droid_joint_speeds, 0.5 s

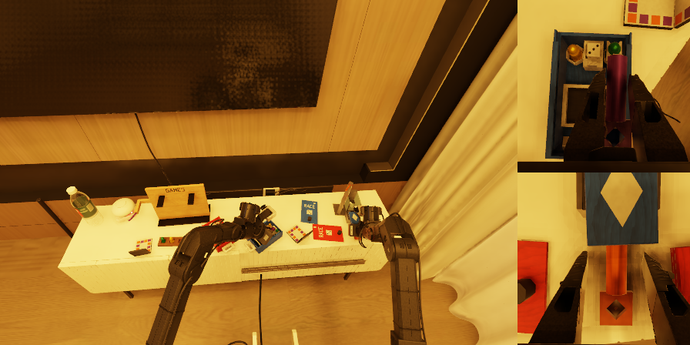R joints -12 118 -77 -15 7 1, 518 -414 15, 59 -6 -80, -11 -99 0, 40. L joints -36 124 -105 6 -3 26, 485 -23 90, 41 -58 -70, -81 -59 1, 16. Camera -51 62 965, 70 -5 -71, -6 -100 1

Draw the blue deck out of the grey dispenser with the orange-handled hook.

[-0.02, -0.11, -0.12, 0.04, 0.03, 0.02, 0.38, 0.01, 0.03, 0.03, -0.06, -0.01, 0.01, 1.00]
